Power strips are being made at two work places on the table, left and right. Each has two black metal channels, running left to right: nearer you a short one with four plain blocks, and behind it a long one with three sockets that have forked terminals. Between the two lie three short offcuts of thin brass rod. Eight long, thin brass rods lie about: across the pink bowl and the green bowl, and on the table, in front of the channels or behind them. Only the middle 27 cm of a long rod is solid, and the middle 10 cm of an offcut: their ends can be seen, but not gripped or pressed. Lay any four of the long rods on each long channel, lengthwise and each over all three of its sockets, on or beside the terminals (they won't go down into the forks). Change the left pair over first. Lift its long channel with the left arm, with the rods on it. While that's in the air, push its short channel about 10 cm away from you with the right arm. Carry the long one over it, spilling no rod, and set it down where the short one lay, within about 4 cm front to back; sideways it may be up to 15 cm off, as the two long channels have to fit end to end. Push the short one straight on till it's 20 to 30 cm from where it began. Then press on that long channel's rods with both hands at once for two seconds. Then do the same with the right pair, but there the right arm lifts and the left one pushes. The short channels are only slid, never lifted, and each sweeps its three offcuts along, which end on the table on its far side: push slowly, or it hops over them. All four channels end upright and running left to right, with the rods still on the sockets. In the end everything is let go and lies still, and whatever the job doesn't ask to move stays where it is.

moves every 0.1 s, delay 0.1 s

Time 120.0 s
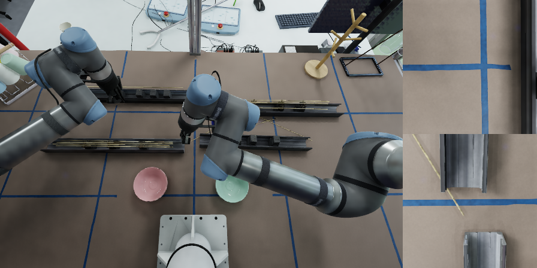C569 R486670311476597499501499400000 L419677351500600500498500600012

R395504489 L438491399
R401504489 L441494404
R407503490 L445497409
R421502491 L453499421
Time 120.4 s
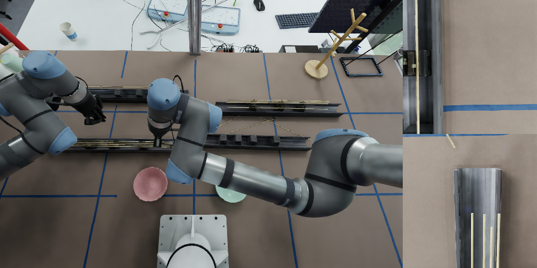C569 R461672308476597499501499400000 L404676327500600500498500600012

R432501492 L459501432
R448501494 L469501448
R461500496 L477501462
R475500497 L486501475
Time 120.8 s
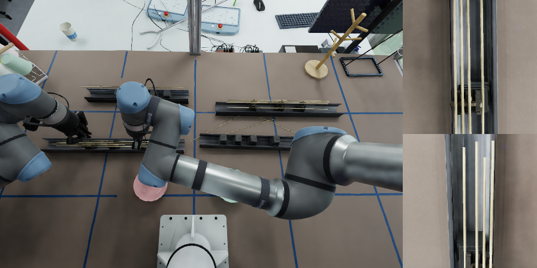C569 R445672306476597499501499400000 L394676310500600500498500600012

R485499498 L492500485
R492499499 L496500492
R495499500 L498500496
R497499500 L499500498
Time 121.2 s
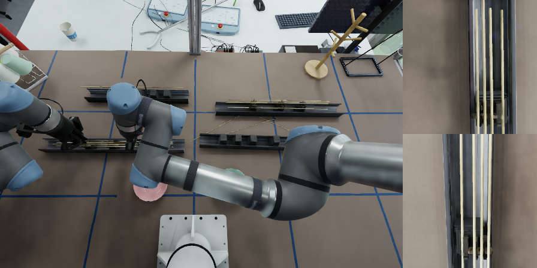C569 R440673305476597499501499400000 L392676305500600500498500600012

R498498500
R498498500
hold
hold
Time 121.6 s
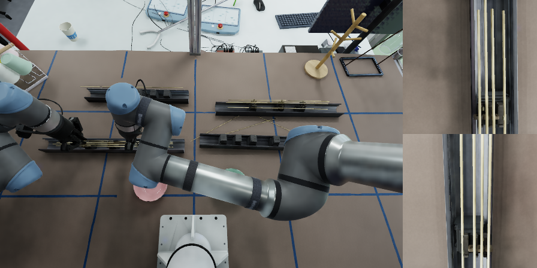C569 R440672305476597499501499400000 L392676305500600500498500600012

hold
hold
hold
R501505500 L500503500500500500488
R501510500 L500507500500500500488
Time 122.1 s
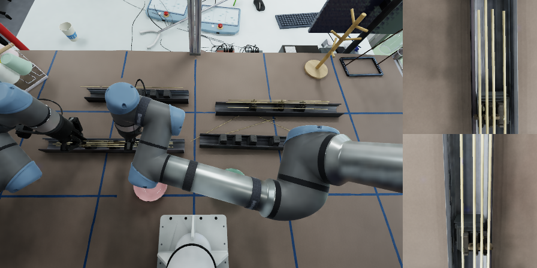C569 R440672305476597499501500400000 L392676305500600500498500600012

R501516500 L500512500500500500488
R501521500 L499516500
R501524500 L499519500
R502526500 L499520501
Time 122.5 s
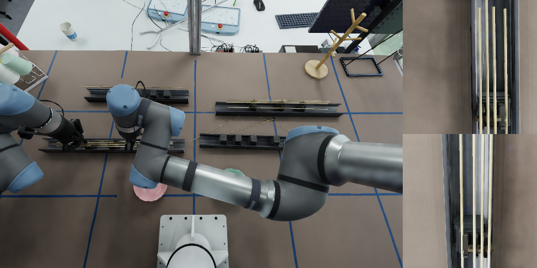C569 R439675305475597499501500400000 L392678305500600500498500600000

R502526500 L500518501
R503525500 L500516501
R503521500 L500513500
R503518500 L500510500
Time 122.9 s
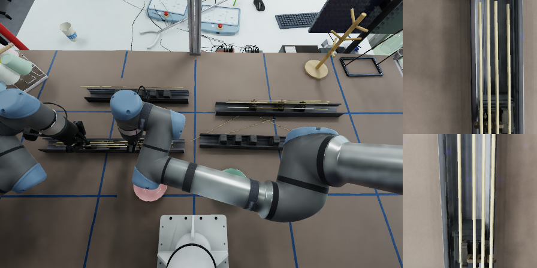C569 R439680305475597499501500400000 L391683305500600500498500600000

R503514500 L500508500
R503511500 L500507500
R502509500 L500505500
R502507500 L500503500
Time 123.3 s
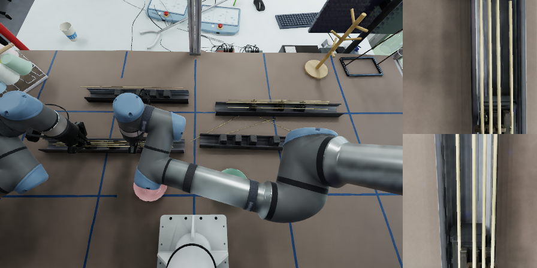C569 R439683305475597499501500400000 L391685305500600500498500600000

R502505500
R502503500
R502502500
R502502500
